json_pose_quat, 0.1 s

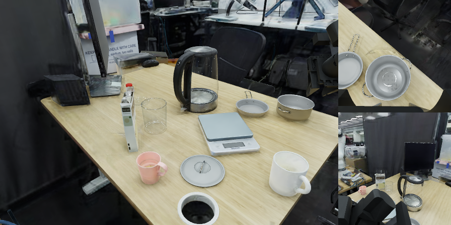R 380 -247 122, 50 -51 -70, -71 -70 0, 46. Camera 207 536 443, 66 -57 -50, -67 -74 -4
{"arm": {"position": [0.380, -0.247, 0.122], "rotation": [0.149, 0.850, -0.358, 0.357], "gripper": 0.046}}

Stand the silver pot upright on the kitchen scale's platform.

{"arm": {"position": [0.378, -0.271, 0.099], "rotation": [0.164, 0.838, -0.396, 0.337], "gripper": 0.047}}
